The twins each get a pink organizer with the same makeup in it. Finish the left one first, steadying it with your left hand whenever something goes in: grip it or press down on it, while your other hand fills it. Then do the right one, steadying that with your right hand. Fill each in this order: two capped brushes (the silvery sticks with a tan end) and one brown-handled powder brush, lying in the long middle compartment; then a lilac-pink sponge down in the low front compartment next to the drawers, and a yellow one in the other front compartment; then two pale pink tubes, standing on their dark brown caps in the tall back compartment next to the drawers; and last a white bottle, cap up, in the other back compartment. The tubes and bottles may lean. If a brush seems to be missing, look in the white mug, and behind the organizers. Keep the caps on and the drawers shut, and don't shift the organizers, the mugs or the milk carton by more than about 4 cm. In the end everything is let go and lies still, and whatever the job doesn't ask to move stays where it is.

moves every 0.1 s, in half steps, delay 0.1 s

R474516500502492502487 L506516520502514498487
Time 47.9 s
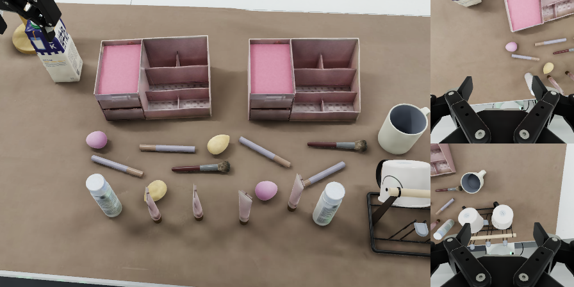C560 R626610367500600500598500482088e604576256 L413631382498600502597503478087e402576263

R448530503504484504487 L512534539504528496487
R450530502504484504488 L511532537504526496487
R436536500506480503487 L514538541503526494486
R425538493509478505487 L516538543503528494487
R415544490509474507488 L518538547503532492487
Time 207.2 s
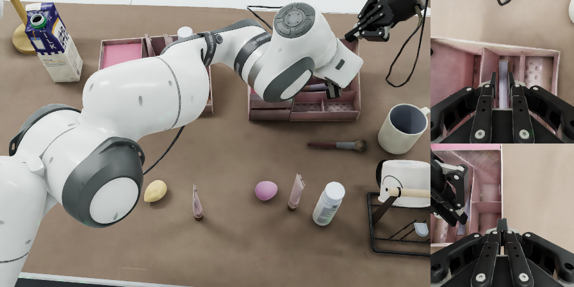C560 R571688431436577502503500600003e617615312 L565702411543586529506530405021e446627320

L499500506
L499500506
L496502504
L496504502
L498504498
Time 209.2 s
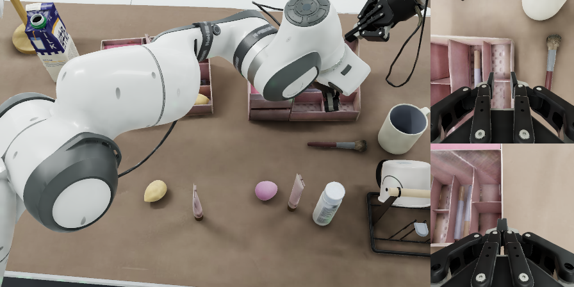C560 R571688431436577502503500600003e617615312 L559698393533593517498519402030e442614315

L481518421476508506500
L484512431478508504500
L485508439478508504500
L487504445480506502500
L490502451482506502500
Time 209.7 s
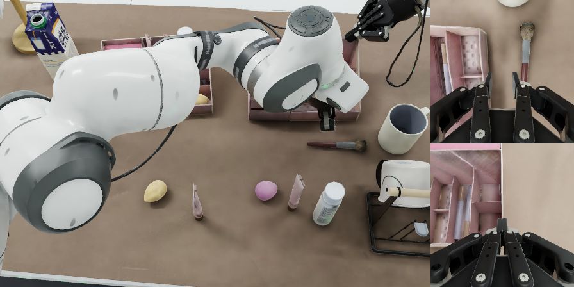C560 R571688431436577502503500600003e617615312 L556703383527596508494510401033e441612313

L492500455484506499500
L494498456484506499500
L494496458484506499500
L494496460484506499500
L496494460484506499500
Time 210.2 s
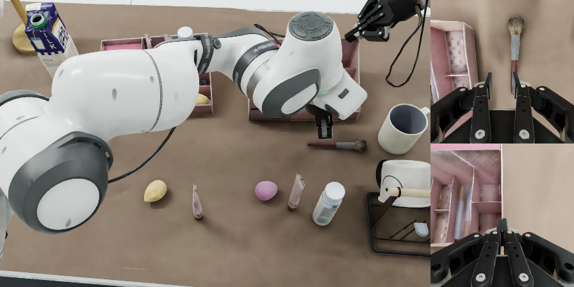C560 R571688431436577502503500600003e617615312 L554705379525597504493506400033e441611313

L499492466486506497500
L499490470486504497500
L500488474488504497500
L500486476488504497500
L502486476488504497500
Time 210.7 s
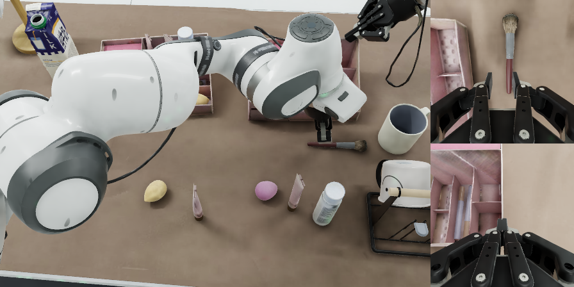C560 R571688431436577502503500600003e617615312 L554706377525597503492505400033e440611313

L502486476488504497500
L500488482492504497500
L501492490494502499500
L500498496
hold
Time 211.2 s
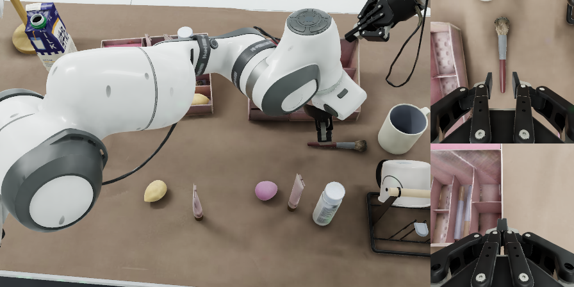C560 R571688431436577502503500600003e617615312 L554704374526597498491500400033e440611313

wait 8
L504522502
L504544502
L504552502
L506552503
L507538507
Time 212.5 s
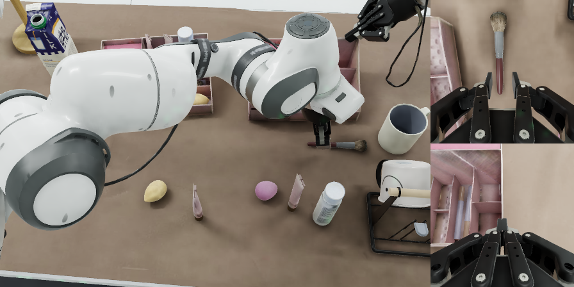C560 R571688431436577502503500600003e617615312 L553710373525597495491497400033e440612314

L507526509506500497500
L505516512508500497500
L505514512508500497500
L503510510508500497500
L503510510508500499500
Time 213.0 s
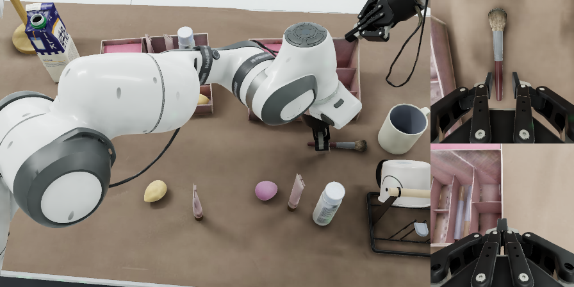C560 R571688431436577502503500600003e617615312 L554713373526596495491497400033e441614315

L501508512506500499500
L501506512506500499500
L501506512506500499500
L501506512506500499500
L501506510506500499467
L501506508506500499467
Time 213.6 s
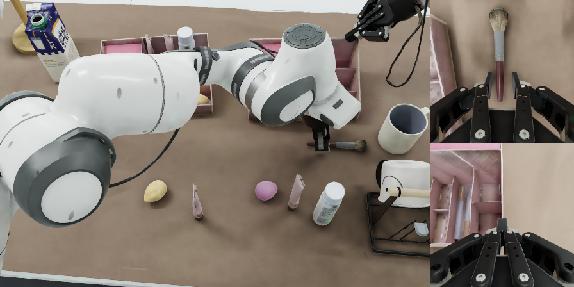C560 R571688431436577502503500600003e617615312 L554713374526596495491498400033e441614316

L500504504504500502468
L500502502504500502485
L498502500502500502490
L498502500500500502490
L496502500500498502490
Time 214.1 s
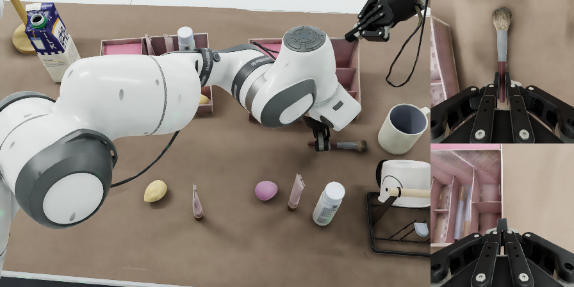C560 R571688431436577502503500600003e617615312 L554714374527596497490500400011e441614315

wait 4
L496484502
L496466504502498502490
L494440527509498505490
L490414547515496509490
L489392573521496510490
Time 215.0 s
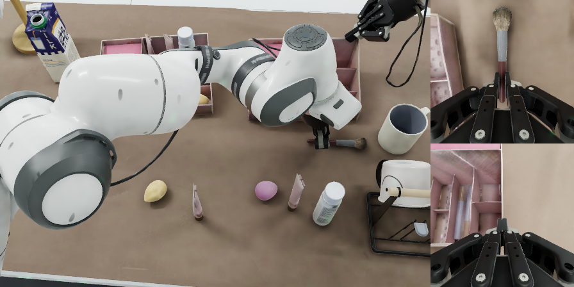C560 R571688431436577502503500600003e617615312 L554712376525597500491503400011e441613315

L490382589525494512490
L491386601525494512490
L492394607525494512490
L495416603523496510490
L502438590519496508490
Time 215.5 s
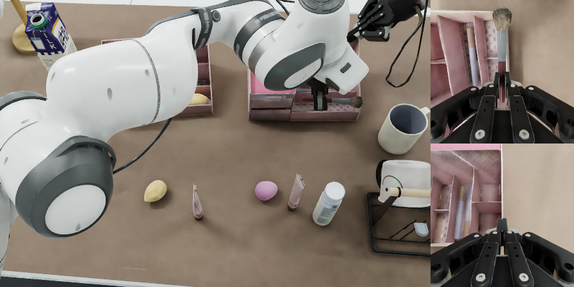C560 R571688431436577502503500600003e617615312 L549692394517597518493520402011e442612312

L509462578512496505490
L512476563508498503490
L515498551508498501490
L514510539506500501490
L511516529506500501490
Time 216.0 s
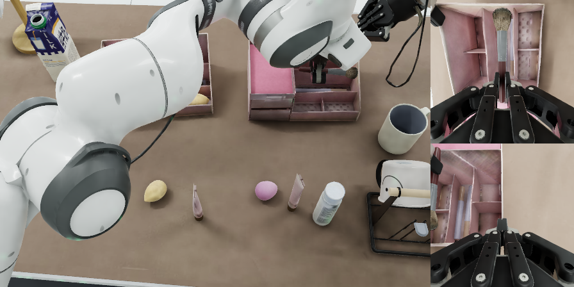C560 R571688431436577502503500600003e617615312 L548686407512595528495529404011e446617314

L510514523
L512510519504500500490
L512506519
L512506521506500499490
L512506521
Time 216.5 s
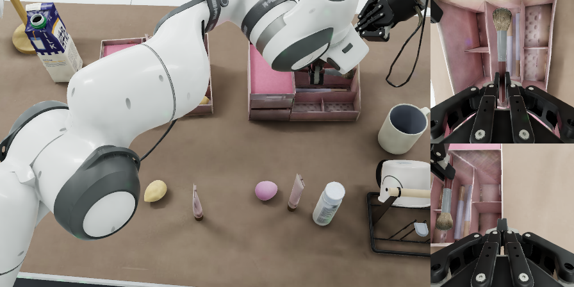C560 R571688431436577502503500600003e617615312 L547690410509595531494531405011e448621314

L514504517
L515500513
L515496511
L515494511
L515492511
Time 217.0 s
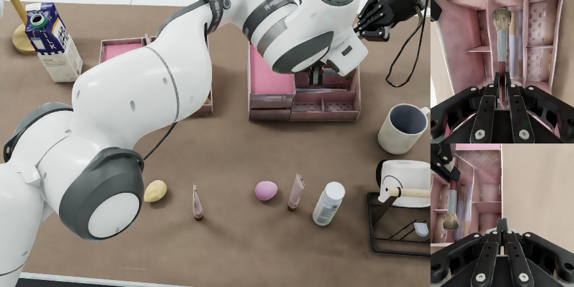C560 R571688431436577502503500600003e617615312 L547691411508594532493533406011e449622315

L513496507
L510498505
L506502501
hold
hold
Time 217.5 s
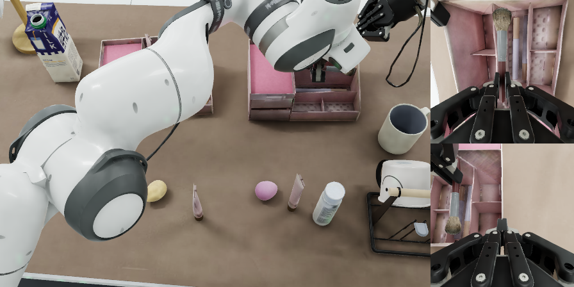C560 R571688431436577502503500600003e617615312 L549691413509594533494534406011e449624315

L500498496
L500498496
L500498496
L500498496
L500498496
L500498496
L500498496
L498498496
hold
L496500498
L496500498
L496524498
L496548496
L496570496
L498584500
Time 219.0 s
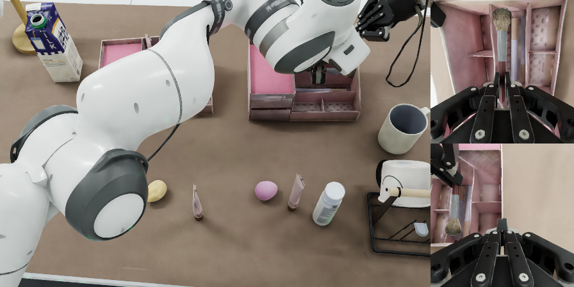C560 R571687431436577502503500600003e617615312 L549693412509594532494533406011e449625315

L498574502
L498556504
L497532506504498500514
L497516506504496500508
L497508506504496500508
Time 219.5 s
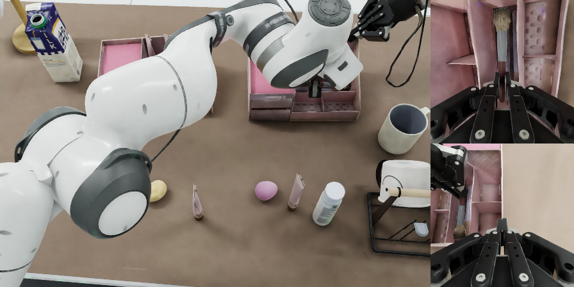C560 R571687431436577502503500600003e617615312 L549704412510595531492532405015e450627317

L495506507
L495506507
L495506507
L495506507
L494506505
